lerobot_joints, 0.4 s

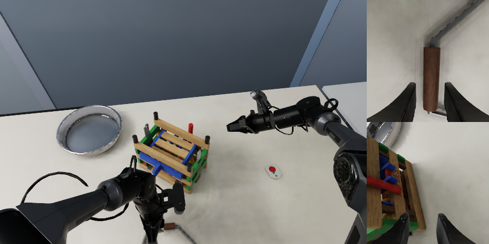R joints -6 120 -87 56 63 -55, 474 -200 141, 30 77 -56, 44 -63 -64, 26. L joints -34 111 -62 -18 48 61, 230 53 34, -11 -17 -98, -99 -1 12, 30. Camera 0 7 746, 65 -7 -76, -10 -99 0
{"right_j1.pos": -5.9, "right_j2.pos": 119.7, "right_j3.pos": -87.0, "right_j4.pos": 55.6, "right_j5.pos": 63.3, "right_j6.pos": -54.9, "right_grip.pos": 26, "left_j1.pos": -34.3, "left_j2.pos": 110.7, "left_j3.pos": -61.8, "left_j4.pos": -18.0, "left_j5.pos": 48.2, "left_j6.pos": 60.7, "left_grip.pos": 30}

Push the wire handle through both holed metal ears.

{"right_j1.pos": -5.9, "right_j2.pos": 119.7, "right_j3.pos": -87.0, "right_j4.pos": 55.6, "right_j5.pos": 63.3, "right_j6.pos": -54.9, "right_grip.pos": 25, "left_j1.pos": -35.0, "left_j2.pos": 112.5, "left_j3.pos": -60.9, "left_j4.pos": -18.9, "left_j5.pos": 45.6, "left_j6.pos": 61.5, "left_grip.pos": 30}
